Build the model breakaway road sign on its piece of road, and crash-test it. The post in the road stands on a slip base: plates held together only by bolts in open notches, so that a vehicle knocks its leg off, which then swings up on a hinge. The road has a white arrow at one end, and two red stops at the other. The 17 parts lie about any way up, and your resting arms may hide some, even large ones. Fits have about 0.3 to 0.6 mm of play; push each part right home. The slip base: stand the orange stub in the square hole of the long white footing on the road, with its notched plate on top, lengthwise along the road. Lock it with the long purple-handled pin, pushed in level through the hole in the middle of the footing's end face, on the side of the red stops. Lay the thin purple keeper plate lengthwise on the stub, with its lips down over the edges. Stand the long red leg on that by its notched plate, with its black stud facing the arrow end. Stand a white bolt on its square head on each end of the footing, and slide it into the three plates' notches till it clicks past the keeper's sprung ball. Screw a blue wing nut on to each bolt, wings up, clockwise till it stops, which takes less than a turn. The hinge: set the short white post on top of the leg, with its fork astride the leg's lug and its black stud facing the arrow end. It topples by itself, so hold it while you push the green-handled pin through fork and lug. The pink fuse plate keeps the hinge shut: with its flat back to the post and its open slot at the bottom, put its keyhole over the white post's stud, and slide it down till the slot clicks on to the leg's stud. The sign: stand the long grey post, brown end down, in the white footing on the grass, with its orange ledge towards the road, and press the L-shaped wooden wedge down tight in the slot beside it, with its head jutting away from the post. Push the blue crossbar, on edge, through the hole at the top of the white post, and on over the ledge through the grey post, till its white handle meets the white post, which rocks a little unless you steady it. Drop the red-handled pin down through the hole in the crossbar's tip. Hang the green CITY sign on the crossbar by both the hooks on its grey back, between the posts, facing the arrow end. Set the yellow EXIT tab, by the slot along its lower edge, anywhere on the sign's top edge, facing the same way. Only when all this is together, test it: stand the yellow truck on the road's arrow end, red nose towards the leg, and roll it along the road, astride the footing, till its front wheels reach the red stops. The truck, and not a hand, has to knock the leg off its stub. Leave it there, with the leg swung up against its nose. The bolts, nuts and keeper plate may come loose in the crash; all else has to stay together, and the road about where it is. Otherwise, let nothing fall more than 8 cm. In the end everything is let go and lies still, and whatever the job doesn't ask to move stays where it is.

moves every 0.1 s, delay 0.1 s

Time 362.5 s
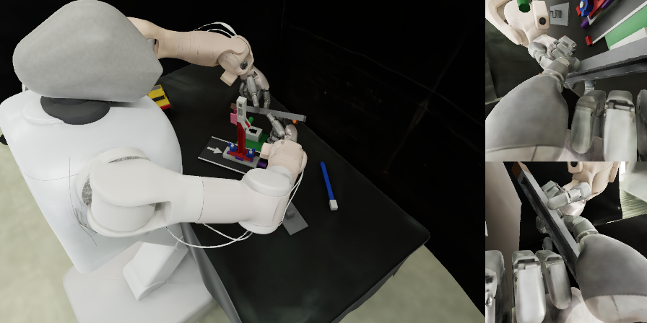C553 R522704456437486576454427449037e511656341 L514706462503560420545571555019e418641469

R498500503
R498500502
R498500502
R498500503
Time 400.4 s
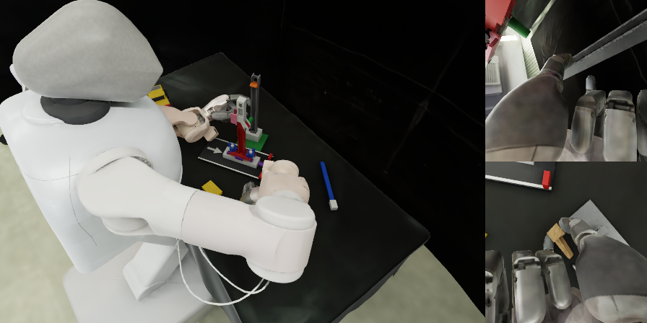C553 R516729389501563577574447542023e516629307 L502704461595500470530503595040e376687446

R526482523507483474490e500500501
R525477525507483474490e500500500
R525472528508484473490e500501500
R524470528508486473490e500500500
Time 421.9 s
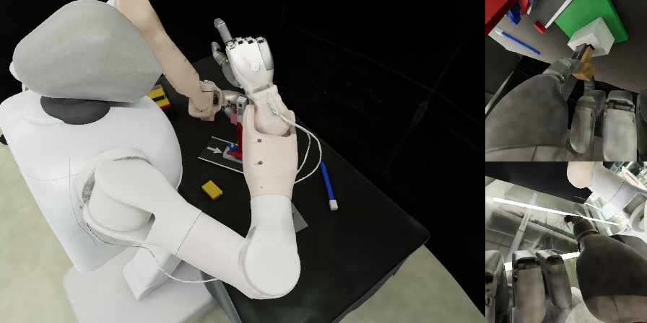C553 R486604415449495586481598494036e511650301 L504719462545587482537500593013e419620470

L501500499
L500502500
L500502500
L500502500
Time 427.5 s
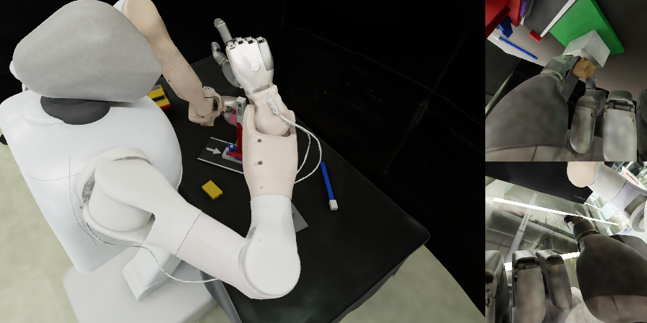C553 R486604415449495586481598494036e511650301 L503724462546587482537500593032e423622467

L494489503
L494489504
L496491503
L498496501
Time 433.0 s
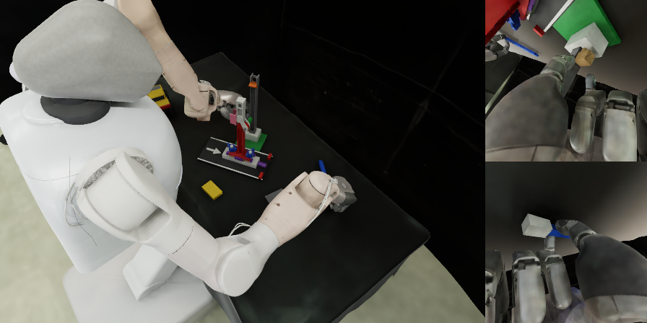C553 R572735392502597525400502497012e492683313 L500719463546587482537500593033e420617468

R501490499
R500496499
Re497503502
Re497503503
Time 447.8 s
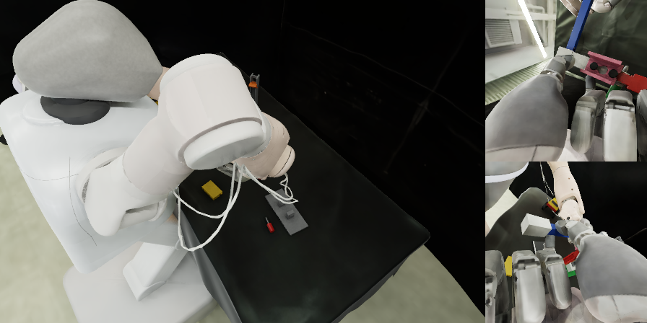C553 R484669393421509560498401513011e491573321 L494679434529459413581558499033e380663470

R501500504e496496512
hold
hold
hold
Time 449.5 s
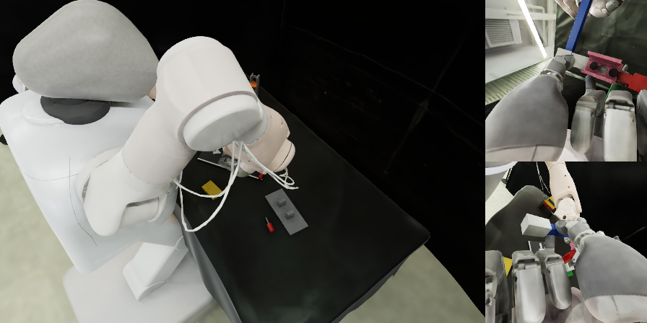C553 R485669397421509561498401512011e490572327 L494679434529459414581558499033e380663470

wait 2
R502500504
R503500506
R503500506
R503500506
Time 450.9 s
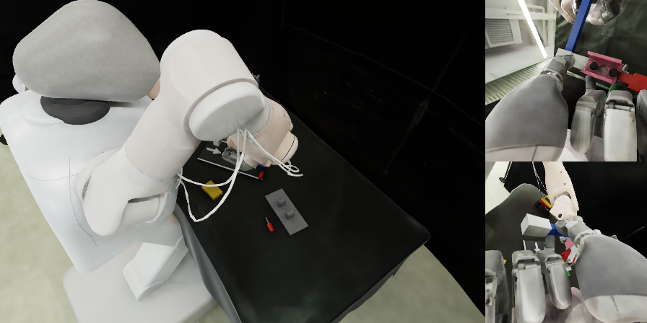C553 R487669403422510561497401512011e490573333 L494679434529459414581558499033e380663470

R502499503500499500492
R502499503
R501500503
R501500504
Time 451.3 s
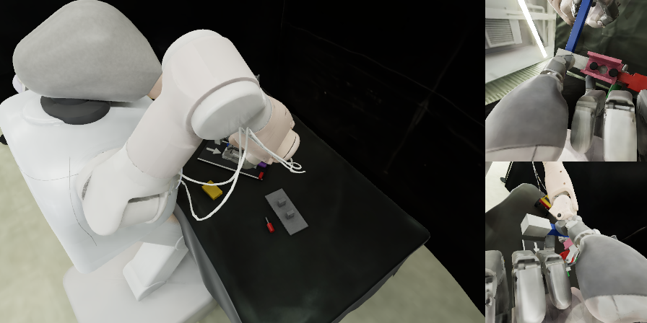C553 R488669404421510561497401512011e491573334 L494679434529459414581558499033e380663470

R501500504e497499508
R501500503e496499509
R502499503
R501499502
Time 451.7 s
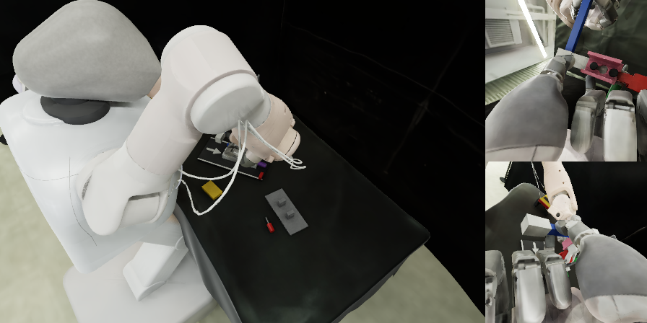C553 R488669405421510560497401512011e490573336 L494679434529459414581558499033e380663470

hold
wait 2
R502500505
R504500509
R502500506
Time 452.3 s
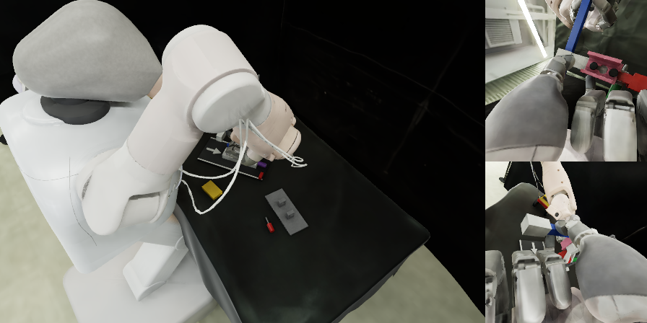C553 R489669407421510561497401512011e490574337 L494679434529459414581558500033e380663470

R502500505
R503500507
R502500507
R502500506
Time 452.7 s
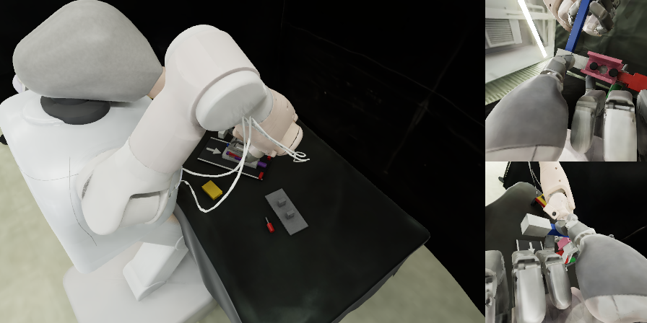C553 R490669409421510560497401512011e491575339 L494679434529459414581558500033e380663470

R502500506
R502500506
R502500505
R502500505
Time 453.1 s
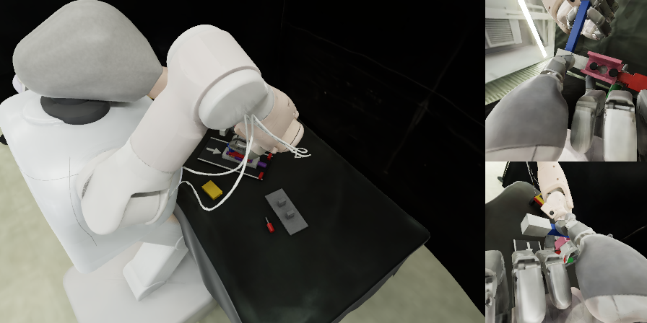C553 R491669412421510561497401512011e491575340 L494679434529459414581558500033e380663470

R502500504
R501500504
R501500504500501499492
R501500504
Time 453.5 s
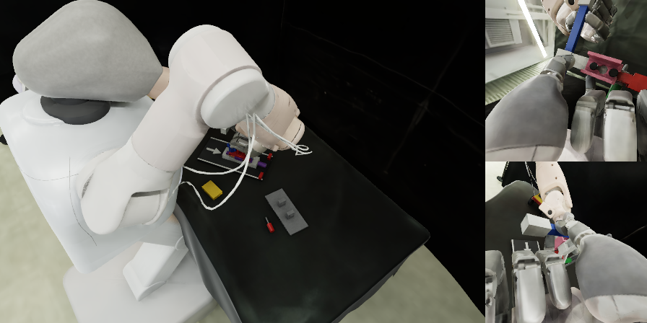C553 R491669413421510561497401512011e492576341 L494679434529459414581558500033e380663470

R502500503
R502500503
R501500503
R501500504
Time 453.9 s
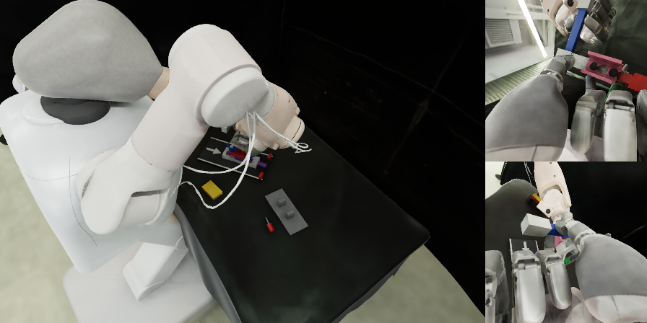C553 R492669415421510561497401512011e492576342 L494679434529459414581558500033e380663470

R502500504
R502500503
R501500503
R501500503
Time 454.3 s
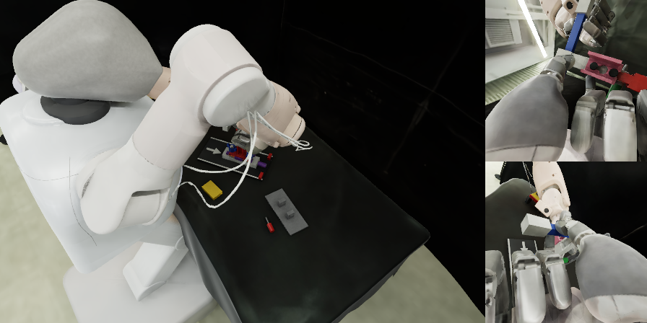C553 R492669416421510561497401512011e492577343 L494679434529459414581558499033e380663470

hold
hold
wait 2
R501500502
R502500504
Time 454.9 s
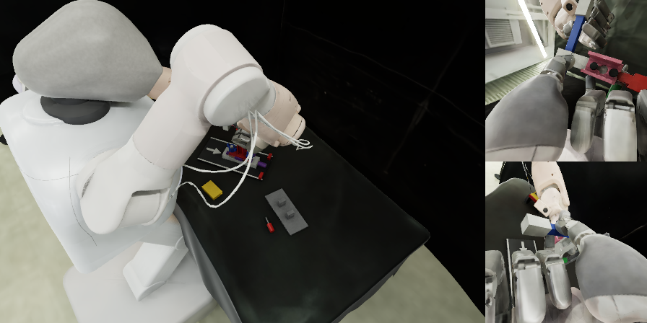C553 R493669417422510561497401512011e492577343 L494679434529459414581558499033e380663470

R502500506
R502500506
R502500503
R501500503
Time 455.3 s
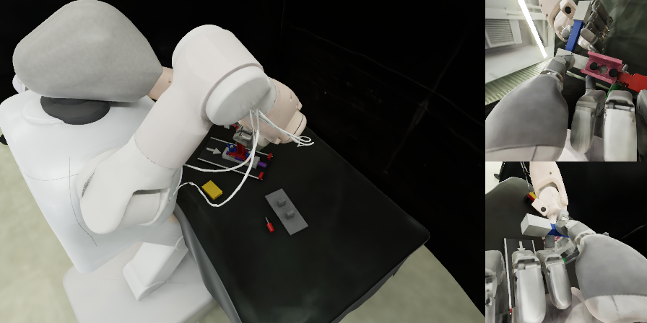C553 R493669419422510561497401512011e493578344 L494679434529459414581558499033e380663470

R501500504
R502500503
R502500503
R501500503
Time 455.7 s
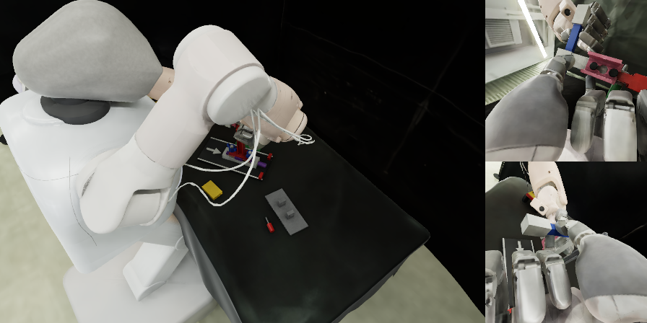C553 R494669420421510561497401512011e493578345 L494679434529459414581558499033e380663470

R501500504501499500492
R501500503
R501500502
R501500502
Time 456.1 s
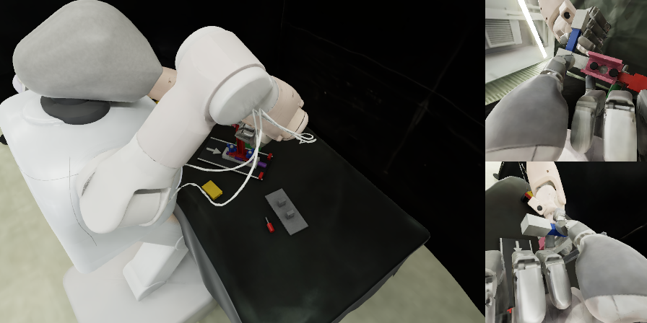C553 R495669422421510561496401512011e493579346 L493679434529459413581558499033e380663470

R501500503
R500500502
R500500502
R501500503
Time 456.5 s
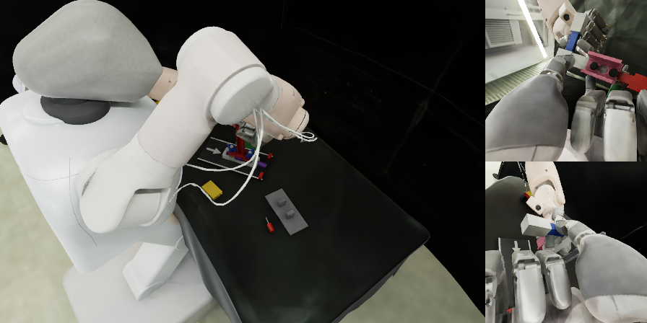C553 R495669423421510561496401511011e494579346 L493679434529459413581558499033e380663470

R501500503
hold
hold
hold
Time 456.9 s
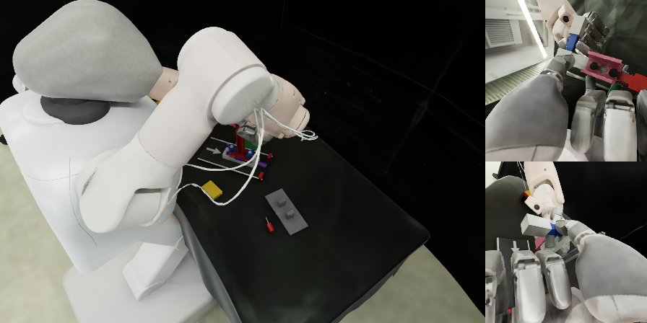C553 R496669424421510561496401511011e494580347 L493679434529459413581558499033e380663470

hold
hold
R500500500500500500514
R500500500500500500512
R500500500500500500507
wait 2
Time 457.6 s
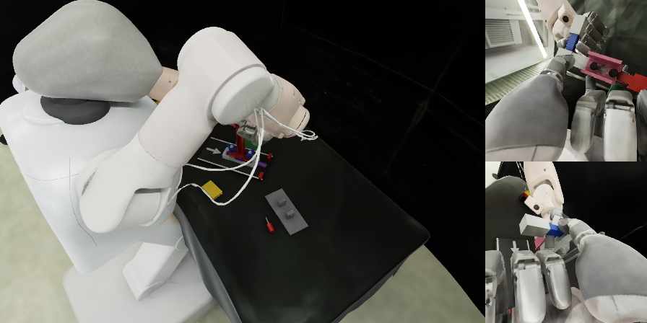C553 R496669424421510561496401511018e494580347 L494679434529459413581558499033e380663470

hold
R501500499
R503500498
R504499497
R504499496
R504500496
R504500497
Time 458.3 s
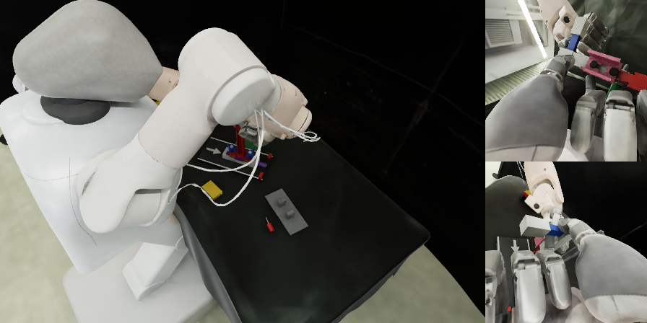C553 R497669423421510561496401511018e494580346 L494679434529459413581558499033e380663470

R504499498
R502499498
R502499498
R503499498
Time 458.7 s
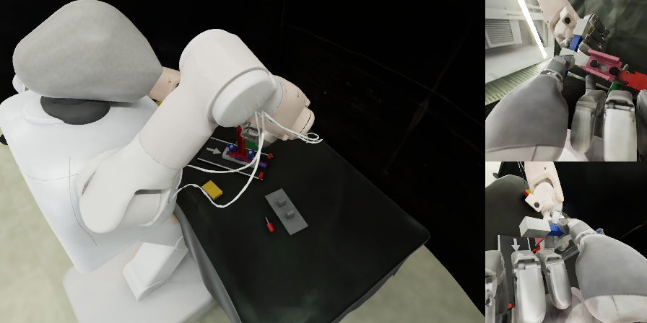C553 R498669422421510561496401511018e495580345 L494679434529459413581558499033e380663470

R503499498
R503499498
R503499498
R503499498
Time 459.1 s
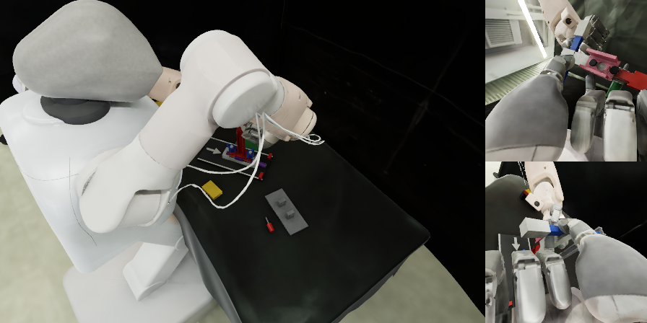C553 R499669421421510561496401512018e495580345 L494679434529459413581558499033e380663470

R503499497
R503499497
R503499498e497499504
R501499499e496498505
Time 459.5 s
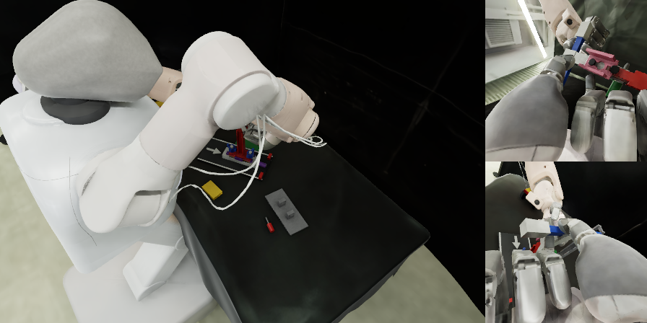C553 R501669420421510561496401512018e495580345 L494679434529459413581558499033e380663470

hold
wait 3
R499499501
R498499501
R497499501
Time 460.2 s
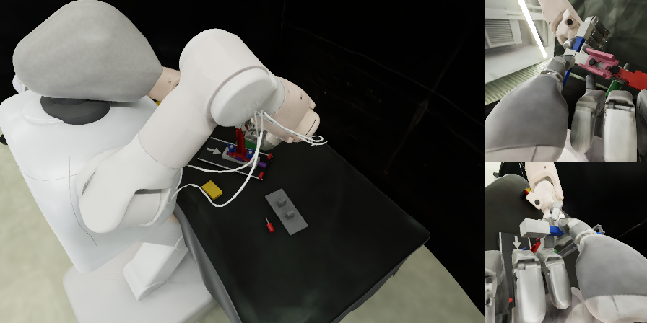C553 R501669419421510561496401512018e494580346 L494679434529459413581558499033e380663470

R496500502
R497500502
R497500501
R497500501
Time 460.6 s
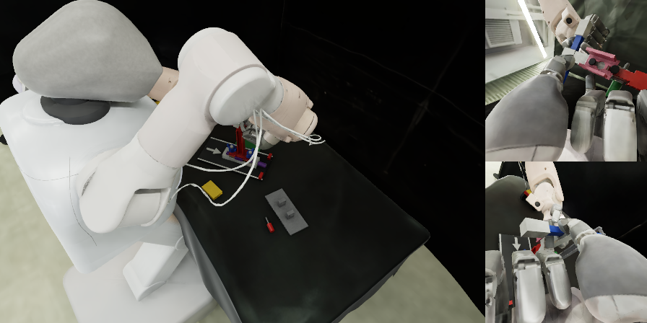C553 R499668420421510561496401511018e494580346 L494679434529459413581558499033e380663470

R497500501
hold
hold
hold
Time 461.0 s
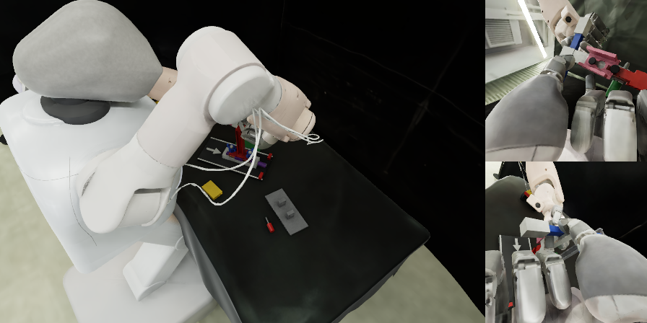C553 R499668420421510561496401511018e493579346 L494679434529459413581558499033e380663470

hold
R499501501
R498501501
R498501501
R497501501
R497501501
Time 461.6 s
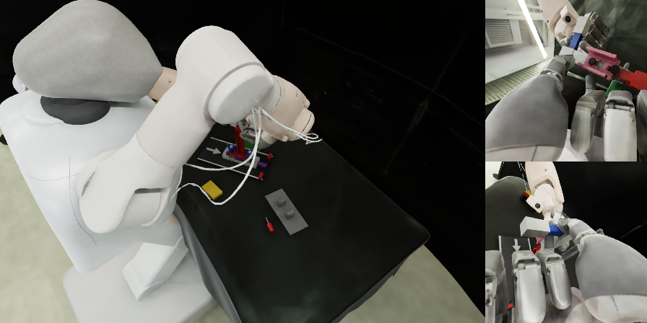C553 R498668421421510561496401511018e493579346 L494679434529459413581558499033e380663470

R498501501
R498501501
R497502502
R497502502
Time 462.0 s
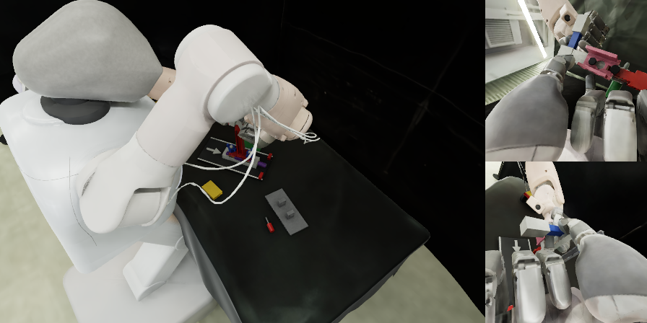C553 R497668421421509561496401511018e493579347 L494679434529459413581558499033e380663470

R498502501
R498502501e503501496
R497502502e503501496
R498501500
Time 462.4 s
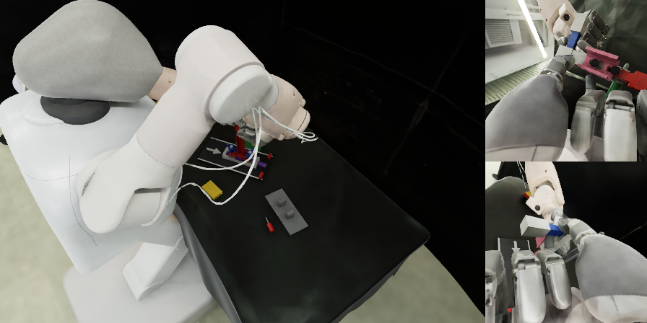C553 R495668422421509561496401511018e493579346 L494679434529459413581558499033e380663470

hold
hold
hold
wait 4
R501501501
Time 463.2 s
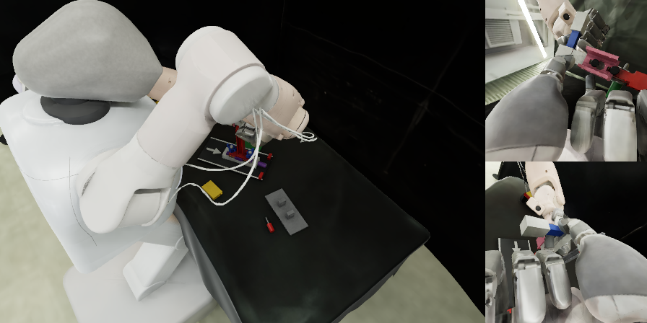C553 R495669422421510561496401511018e493579346 L494679434529459413581558499033e380663470

R501501502
R501500502
R501500502
R500501501500500500509
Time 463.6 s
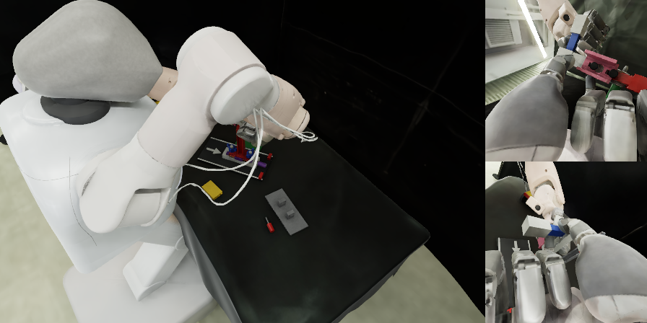C553 R496669423421510561496401511018e494579346 L494679434529459413581558499033e380663470

R500501500500500500509
R500501500500500500510
R500501499500500500507
R500500500
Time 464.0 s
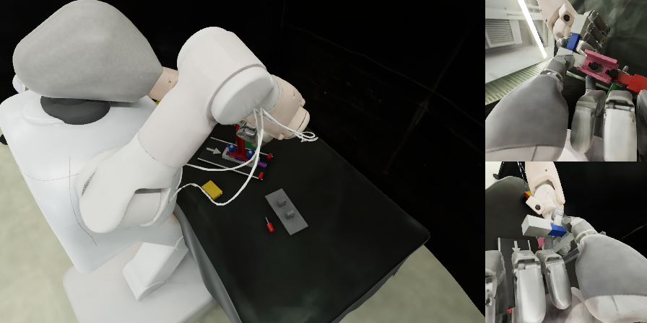C553 R495669423421510561497401511029e494580346 L494679434529459413581558499033e380663470

hold
R502500498
R503500497
R502499498
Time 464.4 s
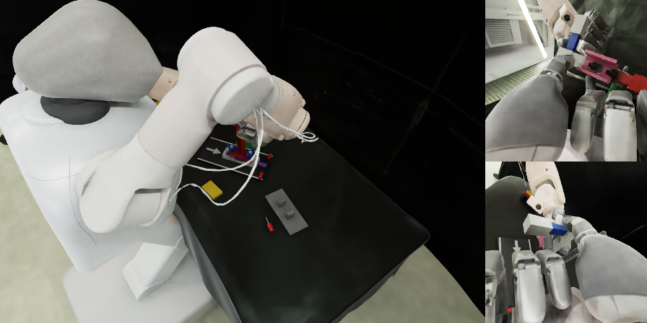C553 R496669422421510561496401512031e494580346 L494679434529459413581558499033e380663470

R502499498
R503500497
R503500497
R503500497
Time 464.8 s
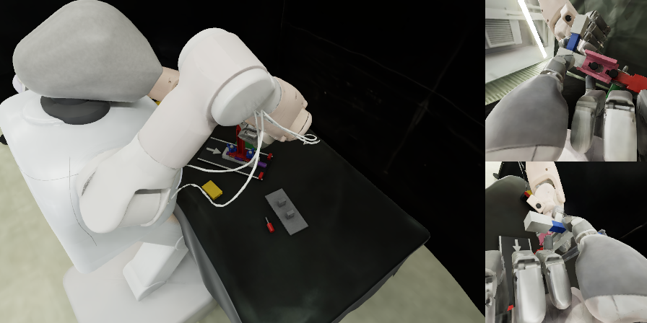C553 R497669421421510561496401511031e494580346 L494679434529459413581558499033e380663470

R503500497
R502500498
R501500498
R502500498
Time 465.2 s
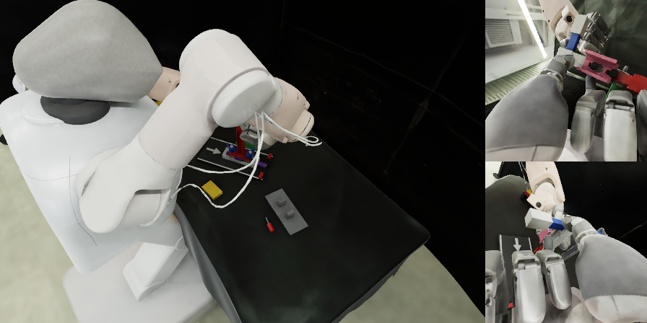C553 R498669420421510561496401511031e495580345 L494679434529459413581558499033e380663470

R502500497
R502500497
R502499497
R502499497
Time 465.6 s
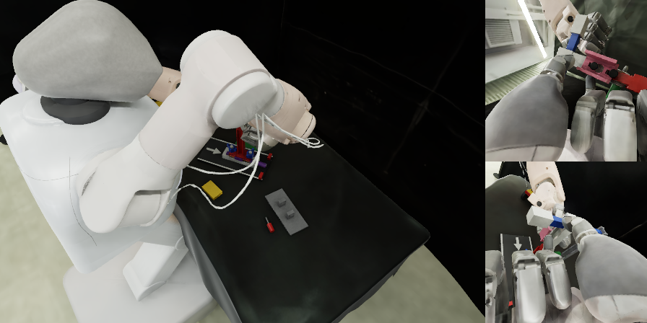C553 R499669419421510561496401511031e495580345 L494679434529459413581558499033e380663470

R502500497
hold
Re497499504
Re497499504
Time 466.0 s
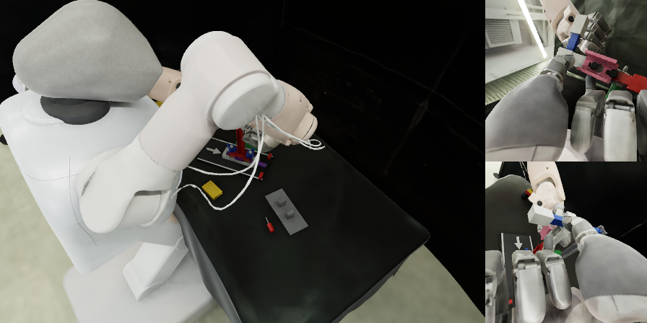C553 R500669418421510561496401512031e495580344 L494679434529459413581558499033e380663470

hold
hold
hold
R503498496
R506496491
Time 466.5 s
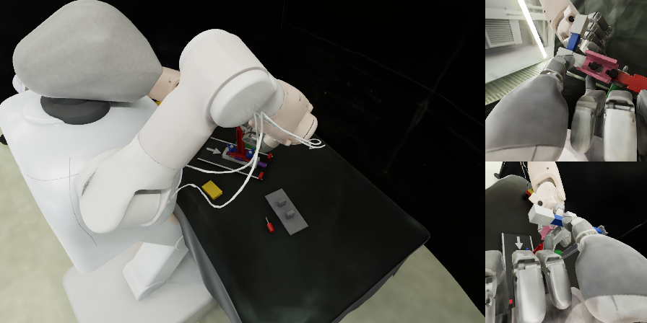C553 R500669418421510561496401511031e494580345 L494679434529459413581558499033e380663470

R506495488
R505496490
R504497490
R503497487e495495497
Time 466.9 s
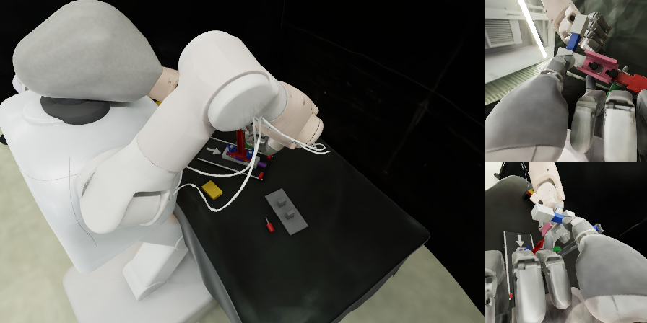C553 R502667414421510561496401511031e494578342 L494679434529459413581558499033e380663470

R503497486e495495498
R504497487500501499500
R504497487
R504497487
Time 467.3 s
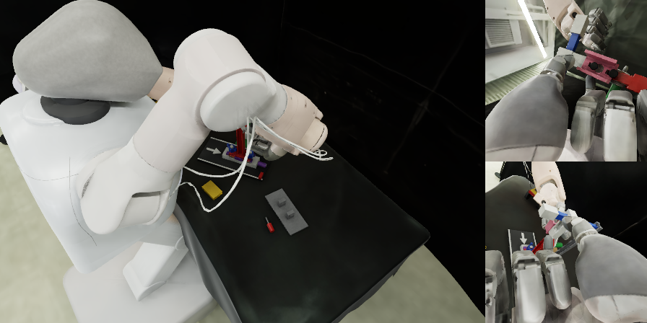C553 R504666408422510561496401511031e493577340 L494679434529459413581558499033e380663470

R503497490
R496501493
R490505493501501500500
R490507494
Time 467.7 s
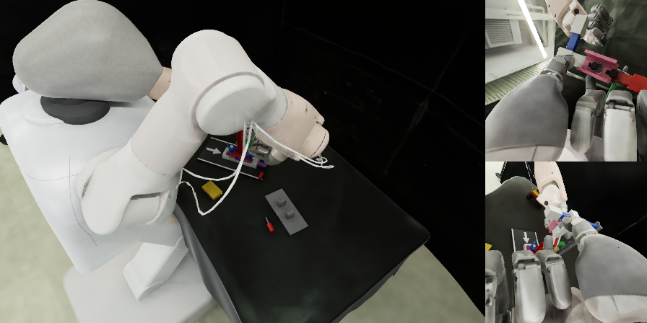C553 R503666404422510562496401511031e492576337 L494679434529459413581558499033e380663470

R490507494
R489506494
R489506494500501500500
R494504496
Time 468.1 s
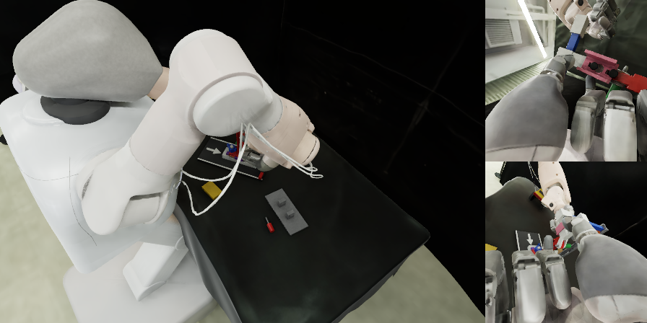C553 R499669401422510562496401510031e492575337 L494679434529459413581558499033e380663470

R494504501
R491506505
R490507507
R491507506
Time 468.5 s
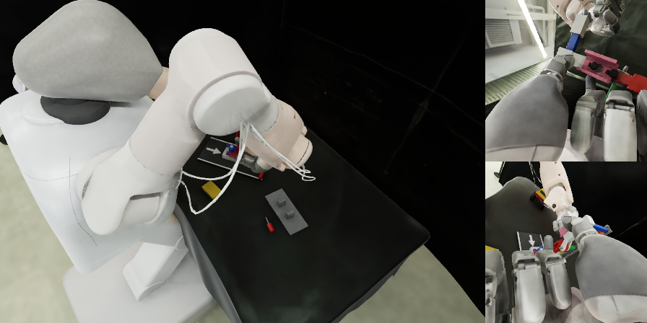C553 R495671402423510563496401510031e492575337 L494679434529459413581558499033e380663470

R492506505
R495503503
R496503504500501500500
R495504505
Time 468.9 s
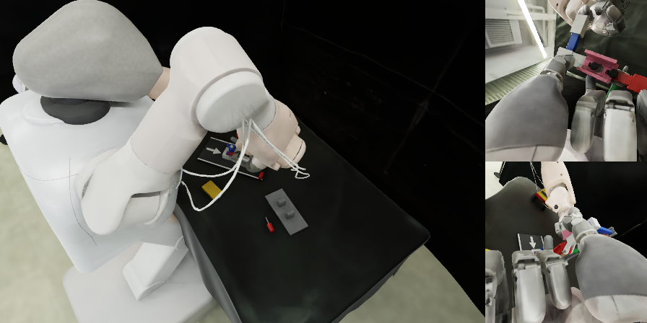C553 R493673404423510563496401510031e492576339 L494679434529459413581558499033e380663470

R494505505
R494504504
R496503503
R497503503
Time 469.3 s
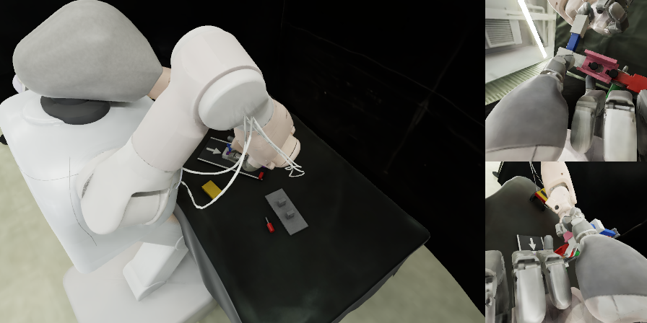C553 R490674406423509563496401510031e492576341 L494679434529459413581558499033e380663470

R496503504
R496502503
R497502503
R498502502
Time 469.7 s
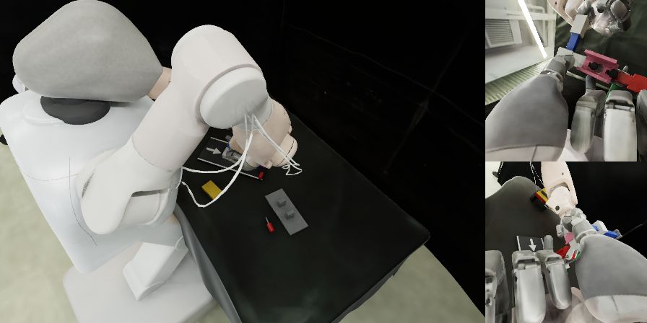C553 R489675408423509563496401510031e492577342 L494679434529459413581558499033e380663470

R500501502e504502496
R501501503e504502495
R501501502
R501500502
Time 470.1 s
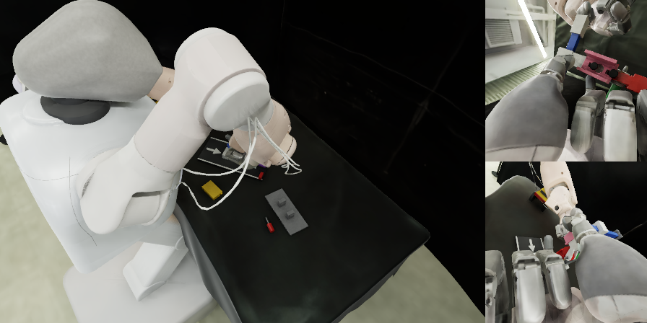C553 R489675409423509564496401510031e493577341 L494679434529459413581558499033e380663470

R501500503
R502500503
R502500502
R501500502
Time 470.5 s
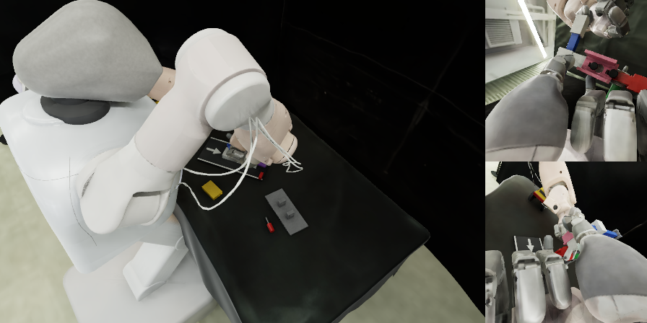C553 R489675410423509564496401510031e493578342 L494679434529459413581558499033e380663470

R501500502
R501500502
R501500503
R501500503
